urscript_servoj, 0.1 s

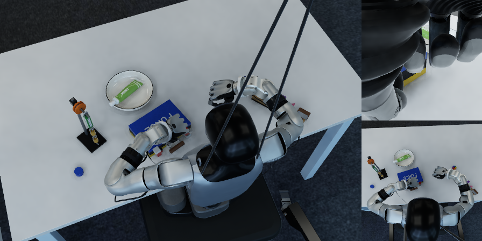R joints -28 -49 23 4 -27 -44 42, 281 -96 106, -36 24 -90, 46 89 6, 0, tips -42 85 123, -38 98 122, -32 75 77, -47 78 73, -57 80 60. L joints -16 57 -35 -33 47 -23 -37, 216 71 80, -2 5 -100, 37 -93 -5, 76, tips 6 54 136, 3 146 128, 14 82 77, 29 84 75, 42 84 66. Camera -418 243 1305, 49 -14 -86, -28 -96 0
servoj([-0.4908, -0.8635, 0.4035, 0.0631, -0.4795, -0.7603, 0.7402]) # right
rq_move(255) # right
set_thumb([-0.042, 0.085, 0.123]) # right
set_index([-0.038, 0.098, 0.122]) # right
set_middle([-0.032, 0.075, 0.077]) # right
set_ring([-0.047, 0.078, 0.073]) # right
set_little([-0.057, 0.080, 0.060]) # right
servoj([-0.2796, 0.9992, -0.6100, -0.5709, 0.8185, -0.4028, -0.6435]) # left
rq_move(28) # left
set_thumb([0.006, 0.054, 0.136]) # left
set_index([0.003, 0.146, 0.128]) # left
set_middle([0.014, 0.082, 0.077]) # left
set_ring([0.029, 0.084, 0.075]) # left
set_little([0.042, 0.084, 0.066]) # left

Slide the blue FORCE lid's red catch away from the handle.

servoj([-0.1551, 0.8687, -0.4109, -0.5386, 0.8460, -0.5514, -0.7648]) # left
rq_move(19) # left
set_thumb([0.006, 0.055, 0.136]) # left
